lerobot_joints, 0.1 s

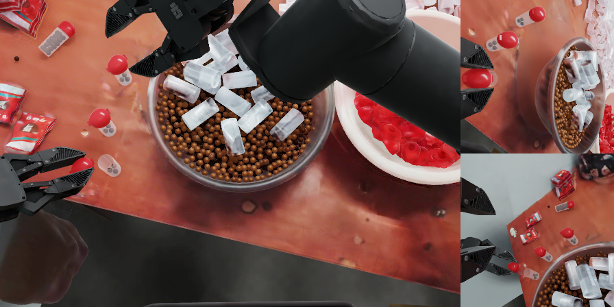R joints -59 -18 55 -106 -168 -27 -76, 431 141 306, 2 65 -76, -70 -53 -47, 43. L joints 37 61 9 -117 29 13 -36, 339 262 94, 42 -65 -63, -84 -55 1, 27. Camera 149 -2 864, 27 4 -96, 2 -100 -3
{"right_j1.pos": -59.1, "right_j2.pos": -18.1, "right_j3.pos": 55.1, "right_j4.pos": -105.5, "right_j5.pos": -168.1, "right_j6.pos": -26.6, "right_j7.pos": -75.5, "right_grip.pos": 39, "left_j1.pos": 37.3, "left_j2.pos": 61.5, "left_j3.pos": 8.9, "left_j4.pos": -116.6, "left_j5.pos": 29.3, "left_j6.pos": 12.7, "left_j7.pos": -35.6, "left_grip.pos": 25}

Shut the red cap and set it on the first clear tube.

{"right_j1.pos": -59.1, "right_j2.pos": -18.1, "right_j3.pos": 55.1, "right_j4.pos": -105.5, "right_j5.pos": -168.1, "right_j6.pos": -26.6, "right_j7.pos": -75.5, "right_grip.pos": 41, "left_j1.pos": 29.2, "left_j2.pos": 60.8, "left_j3.pos": 1.1, "left_j4.pos": -116.4, "left_j5.pos": 28.4, "left_j6.pos": 15.4, "left_j7.pos": -33.7, "left_grip.pos": 19}
